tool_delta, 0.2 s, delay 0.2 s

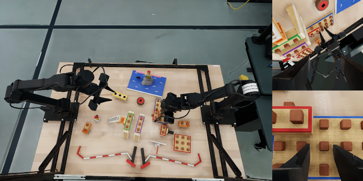R 170 995 325, -49 87 10, 20 0 98, 28. L -131 779 334, 78 63 -1, 39 -46 80, 42. Camera 1034, 0 91 42, 100 0 0

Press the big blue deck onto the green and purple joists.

R499501508500500500495 L500500500500500500501
